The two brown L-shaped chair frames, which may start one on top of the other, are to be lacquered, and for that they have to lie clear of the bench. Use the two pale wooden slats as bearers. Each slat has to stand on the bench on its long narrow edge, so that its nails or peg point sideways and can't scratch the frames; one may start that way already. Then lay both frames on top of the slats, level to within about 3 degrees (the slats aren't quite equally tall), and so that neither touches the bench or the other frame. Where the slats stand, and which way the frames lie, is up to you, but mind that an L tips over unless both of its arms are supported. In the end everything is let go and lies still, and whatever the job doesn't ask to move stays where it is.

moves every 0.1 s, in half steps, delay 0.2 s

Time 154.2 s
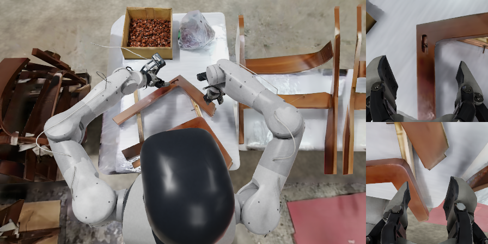C568 R537748372498600498595503531050e582667316 L483750409560564547562499421086e397690314

hold
hold
hold
hold
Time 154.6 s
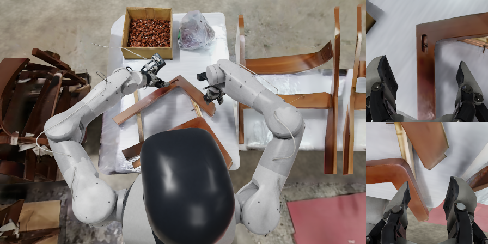C568 R537748372498600498595503531050e582667316 L483750409560564547562499421086e397690314

hold
hold
hold
hold
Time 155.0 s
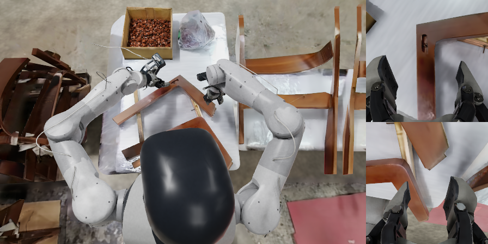C568 R537748372498600498595503531050e582667316 L483750409560564547562499421086e397690314

hold
hold
hold
hold
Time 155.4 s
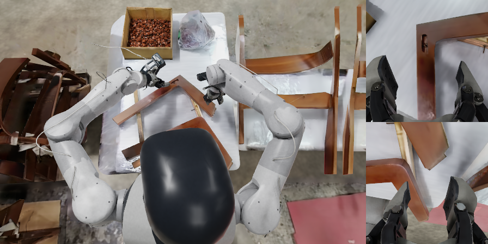C568 R537748372498600498595503531050e582667316 L483750409560564547562499421086e397690314

done
